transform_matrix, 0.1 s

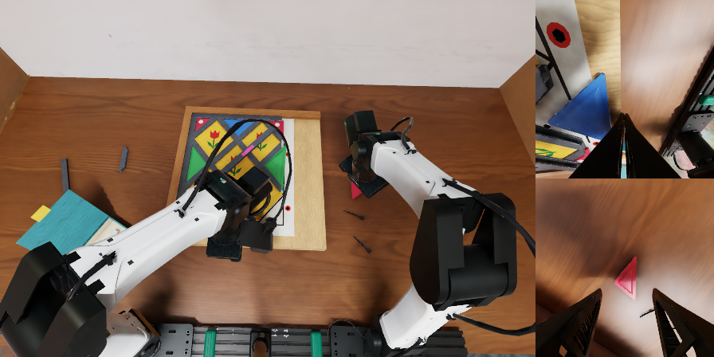R 380 -258 63, 19 -28 -94, -82 -57 0, 64. L 196 84 90, -7 10 -99, -100 2 8, 0. Camera 48 -1 751, 43 -1 -90, 1 -100 2
right matrix: 0.539 -0.820 0.192 0.380 -0.771 -0.572 -0.279 -0.258 0.338 0.002 -0.941 0.063; gripper: 0.064
left matrix: -0.030 -0.997 -0.075 0.196 -0.995 0.023 0.095 0.084 -0.093 0.077 -0.993 0.090; gripper: 0.000

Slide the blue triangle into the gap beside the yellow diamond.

right matrix: 0.539 -0.820 0.192 0.380 -0.771 -0.572 -0.279 -0.258 0.338 0.003 -0.941 0.062; gripper: 0.065
left matrix: -0.026 -0.997 -0.069 0.199 -0.996 0.020 0.086 0.083 -0.085 0.071 -0.994 0.091
